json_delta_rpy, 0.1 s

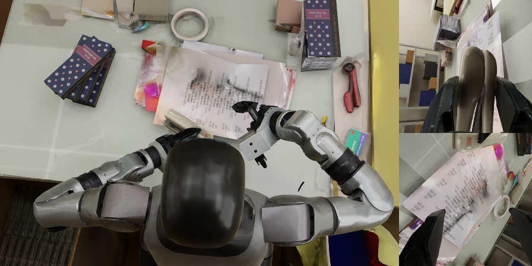R 245 -59 158, 32 59 -74, 47 58 67, 63. L 216 40 86, 59 -74 -31, -41 4 -91, 32. Camera -145 -7 1166, 32 4 -95, 11 -99 0

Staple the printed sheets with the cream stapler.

{"right": {"position": {"x": 0.4, "y": 8.1, "z": 1.2}, "rotation": {"roll": -3.0, "pitch": -1.9, "yaw": 5.4}, "grip": 0.76}, "left": {"position": {"x": 1.7, "y": -4.4, "z": 1.6}, "rotation": {"roll": -0.5, "pitch": -4.6, "yaw": -2.6}, "grip": 0.00}}
